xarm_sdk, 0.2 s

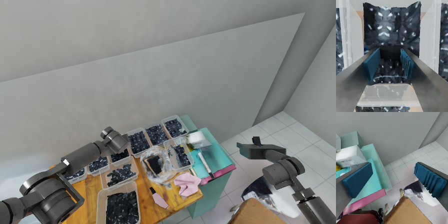R 517 -380 121, 74 0 -67, -4 -100 -4, 74. L 563 281 46, 34 16 -93, 42 -91 0, 36. Base. Camera 60 -2 786, 74 0 -68, -3 -100 -4
right.set_servo_cartesian([517.2, -379.7, 121.0, -176.8, -47.6, -4.6])
right.set_gripper_position(850)
left.set_servo_cartesian([563.1, 281.3, 45.8, -180.0, -21.9, 24.6])
left.set_gripper_position(417)
base.move(0.0, 0.0, 0.0)

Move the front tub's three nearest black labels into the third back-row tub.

right.set_servo_cartesian([517.2, -379.8, 121.0, -176.9, -47.5, -4.6])
left.set_servo_cartesian([563.1, 281.3, 45.8, -180.0, -21.8, 24.6])
left.set_gripper_position(589)
base.move(-0.1, 0.0, 0.0)
